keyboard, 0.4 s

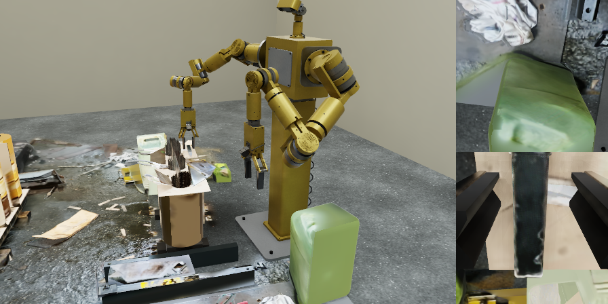R -228 767 2191, -2 100 7, -98 -1 -20, 41. L 93 603 1313, 2 100 0, -35 1 94, 91. Camera 1161, 0 34 94, 100 0 0

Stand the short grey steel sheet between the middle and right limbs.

R> d3 r7 w1 z40
